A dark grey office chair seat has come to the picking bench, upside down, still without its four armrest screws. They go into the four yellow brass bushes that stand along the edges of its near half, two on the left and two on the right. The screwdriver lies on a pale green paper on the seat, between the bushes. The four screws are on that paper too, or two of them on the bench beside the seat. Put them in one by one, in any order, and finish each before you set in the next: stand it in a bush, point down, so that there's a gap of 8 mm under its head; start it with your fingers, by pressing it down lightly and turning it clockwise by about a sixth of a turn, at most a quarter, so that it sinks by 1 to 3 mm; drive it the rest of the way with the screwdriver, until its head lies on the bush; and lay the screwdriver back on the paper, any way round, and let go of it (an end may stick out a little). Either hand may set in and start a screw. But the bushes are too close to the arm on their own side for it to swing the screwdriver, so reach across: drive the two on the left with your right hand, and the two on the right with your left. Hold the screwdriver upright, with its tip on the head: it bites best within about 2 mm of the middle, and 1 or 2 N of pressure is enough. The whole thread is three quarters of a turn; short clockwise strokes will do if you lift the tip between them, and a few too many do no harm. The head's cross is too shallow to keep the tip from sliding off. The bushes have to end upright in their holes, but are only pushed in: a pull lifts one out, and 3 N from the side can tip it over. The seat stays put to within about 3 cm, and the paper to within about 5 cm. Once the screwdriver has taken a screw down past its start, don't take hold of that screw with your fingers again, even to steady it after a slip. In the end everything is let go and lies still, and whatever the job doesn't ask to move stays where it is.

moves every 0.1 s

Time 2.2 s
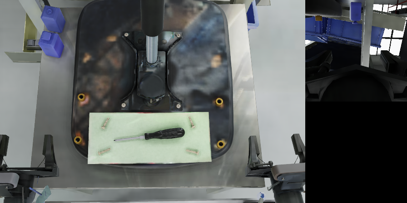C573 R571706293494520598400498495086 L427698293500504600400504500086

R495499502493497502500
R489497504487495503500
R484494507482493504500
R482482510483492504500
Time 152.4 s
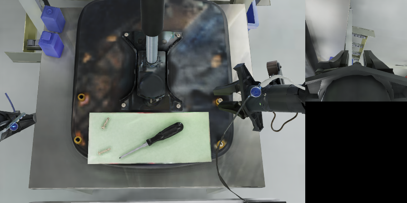C573 R538698316432570523462440571023 L415700306490587549402500480024

R502501508516485486500
R503501509516484486500
R503501510516484487500
R503501511516484487500
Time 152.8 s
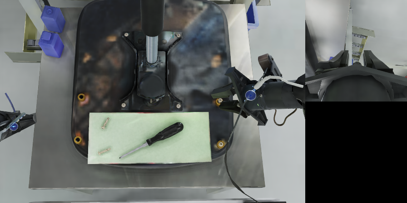C573 R538699315437575519442438554023 L415700306490587549402500480024

R503501511516484486500
R503500511516484486500
R504500511517484486500
R504500512517483487500
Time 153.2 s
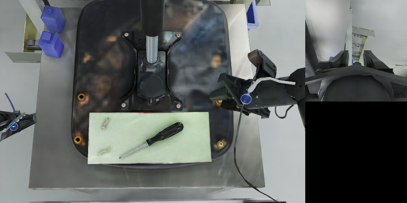C573 R538701315443580515426441533023 L415700306490587549402500480024

R504500512517483487500
R504500513517483487500
R504499513517483487500
R504499514517483487500
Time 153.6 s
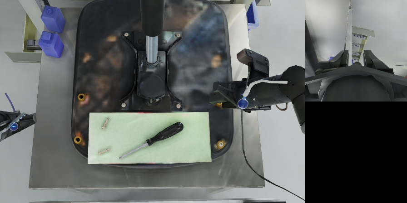C573 R538702314449585513416447509023 L415700306490587549402500480024

R504498514517483487500
R505498515517483487500
R505498515517483487500
R505497515517482487500
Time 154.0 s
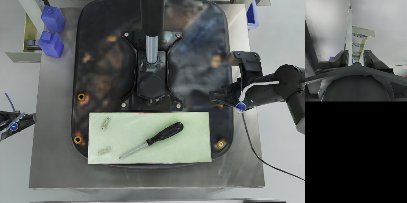C573 R539703314456589511411457486023 L415700306490587549402500480024

R504497515517482487500
R504496516517481487500
R504496516517481487500
R504495517517481487500
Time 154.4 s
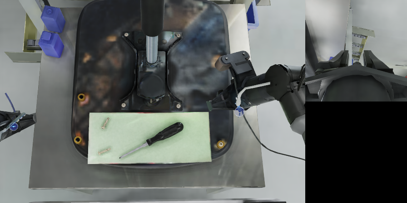C573 R540704314463592511413470462023 L415700306490587549402500480024

R504495517517481487500
R504495517517481487500
R504495517516481487500
R504494517516481487500
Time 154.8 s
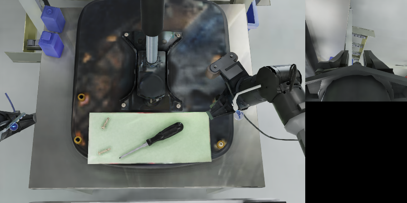C573 R540705314472595511421483441023 L415700306490587549402500480024

R504493516515480487500
R504495516512484489500
R504498516509487491500
R503500516508491492500
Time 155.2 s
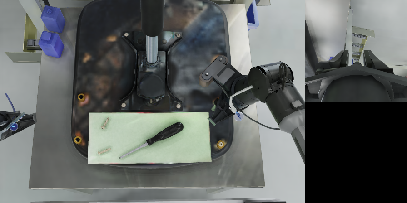C573 R541706313479597509431492428023 L415700306490587549402500480024

R502498516509494495500
R502495517509497497500
R502493517510499498500
R502493517510499498500
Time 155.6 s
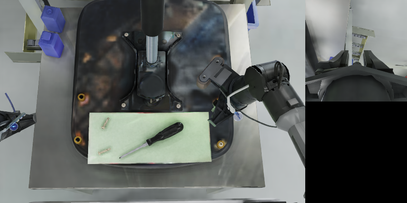C573 R541707313481598508434493426023 L415700306490587549402500480024

R502493517510499498500
R502493517509500499500
R501493516509500499500
R500494512507500500500
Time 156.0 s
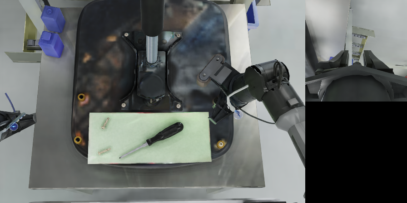C573 R542706316482598512434497425024 L415700306490587549402500480024

R500496508505500500500
R499497504
R499497502
R500498501
